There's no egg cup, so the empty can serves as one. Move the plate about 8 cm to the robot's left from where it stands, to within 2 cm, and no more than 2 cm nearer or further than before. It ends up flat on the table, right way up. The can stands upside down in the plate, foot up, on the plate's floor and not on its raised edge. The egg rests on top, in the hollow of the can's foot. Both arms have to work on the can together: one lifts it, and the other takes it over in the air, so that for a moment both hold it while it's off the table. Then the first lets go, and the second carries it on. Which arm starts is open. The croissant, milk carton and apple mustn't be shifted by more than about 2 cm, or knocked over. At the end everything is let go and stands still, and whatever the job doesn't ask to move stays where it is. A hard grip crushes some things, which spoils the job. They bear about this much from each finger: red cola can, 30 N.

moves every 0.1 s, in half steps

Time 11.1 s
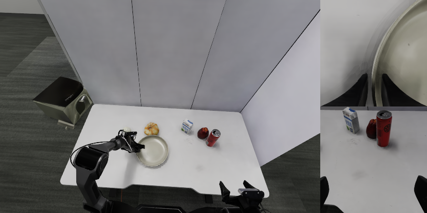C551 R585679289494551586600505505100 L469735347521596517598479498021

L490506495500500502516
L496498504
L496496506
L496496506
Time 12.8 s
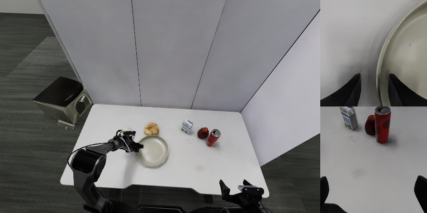C551 R586679291495557582600508501100 L467730347521596520598479497032

R546466585475536512500 L497396486493490484510
R544468613474542508500 L518386505490482465517
R539476632474542504500 L542386523488474447513
R526492643478538500500 L558392532487468435518
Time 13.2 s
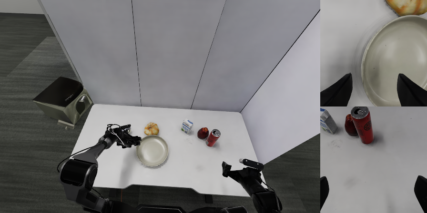C551 R592676308509571570597511477100 L469713349536591519592461510054

R516506645482534497500 L565392536489468431513
R502522642488528497500 L565392538489470431518
R494534641490524495500 L563388538489470431512
R481548634494518494500 L563386540489470431517
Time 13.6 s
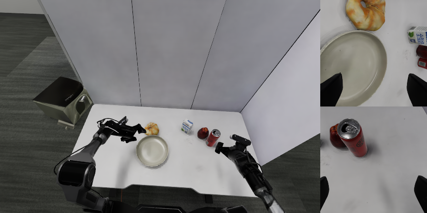C551 R593682331521579558592505461100 L478696356562574526568433529077

R475558630495516492500 L563386540489468431512
R472562612496512494500 L559392538489470435515
R471560598498508494500 L553400534490474439510
R475548572500504496500 L542416527493480450510
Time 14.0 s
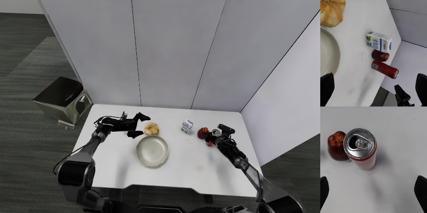C551 R588694348527581552589500454100 L486682363577553536537417543095

R480538556500502496500 L535432520495486460505
R490518533 L525454510496494476500
R495504520 L518472505499498486500
R499496512 L514482501499502492500
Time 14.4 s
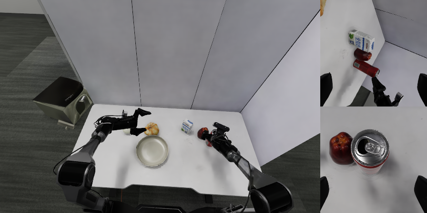C551 R586698352528581551588499453100 L488676366580545540525415546099

R501494510 L512486499500502494500
R501494508 L512486499
R501494508 L512488497
R500496506 L510490497
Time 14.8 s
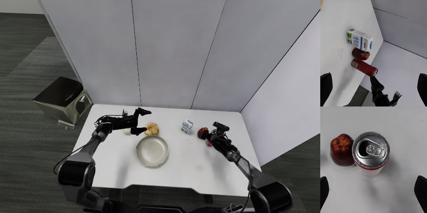C551 R586698353529581552589498453100 L489675366580544540523415546099

R500498504 L508494497
L504496498
hold
hold
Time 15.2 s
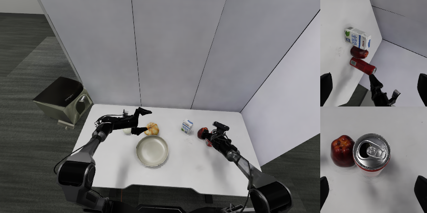C551 R586698353529580552589498454100 L489675366581543540523414546099

hold
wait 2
R509522517500500500495
R516540533500500500495
R516542533500500500492
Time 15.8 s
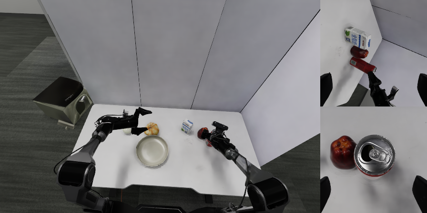C551 R587702356528580552589498455094 L489674366581543539523414546099

R520538529502502500492
R518532527502502500492
R518530525502502502492
R516526521500502500492
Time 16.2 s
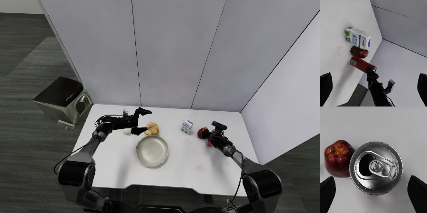C551 R589707360528580552589498454082 L489674366581543539523414546099

R513520517500502500492
R513516513500502500492
R513514511500502500492
R513512511500502500494
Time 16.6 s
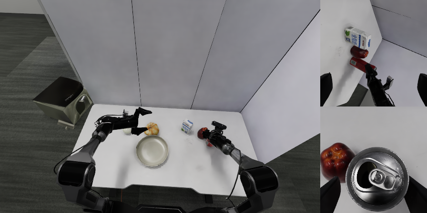C551 R590710363528580552589498454071 L489674366581543539523414546099

R511512511
R511512509
R510508505500500500495
R508504503500500500495
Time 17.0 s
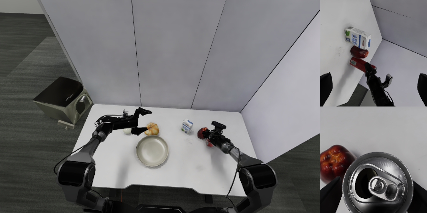C551 R591712364528580552589499454066 L489674366581543539523414546099

R508500501500502500492
R506500500500502500492
R506500500500502500492
R506500498500502500492
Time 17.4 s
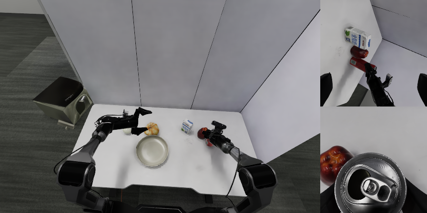C551 R591712364528580553589499454057 L489674366581543539523414546099

R506500498500502500492
R504500498500500500495
R502500498500500500495
R502500498500500500506
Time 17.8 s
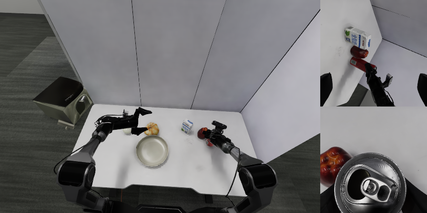C551 R591712364528580552589499454056 L489674366581543539523414546099

hold
hold
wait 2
R500476498
R500452498
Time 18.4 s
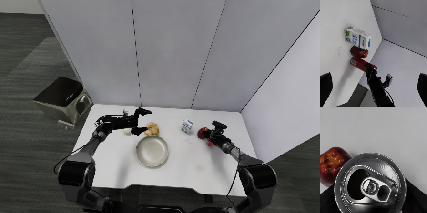C551 R591711364528580553589499454056 L489674366581543539523414546099

R500410498
R500378500
R480364499497504512500
R460366497492508525500
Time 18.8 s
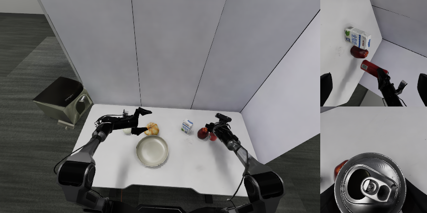C551 R591692366527580553588502453056 L489674366581543539523414546099

R429412493485512545500
R405456491480516562500
R391490492479516570500
R389506494477516572500
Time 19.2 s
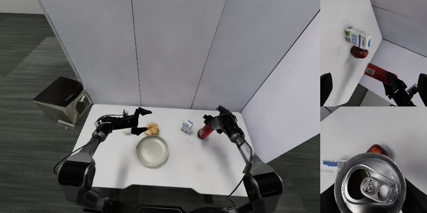C551 R577684365505590544579523443056 L489674366581543539523414546099

R389508494477518574500
R393504495477520576500
R396500497477522576500
R396498499477520576500
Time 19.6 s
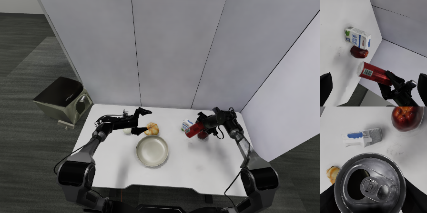C551 R562685365474590535558543431056 L489674366581543539523414546099

R396496501479520576500
R398494501479520576500
R396494503479522576500
R396496505479522576500
